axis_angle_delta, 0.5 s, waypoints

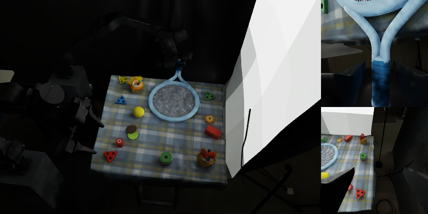R 354 -246 275, 77 1 -64, 2 -100 1, 86. L 563 334 12, 42 -22 -88, -90 5 -44, 49. Camera 586 -611 922, -8 61 -79, 99 12 0

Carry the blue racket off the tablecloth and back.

right position: 0.0 0.0 0.0; gripper: 8.6
left position: 0.0 0.0 0.0; gripper: 0.0
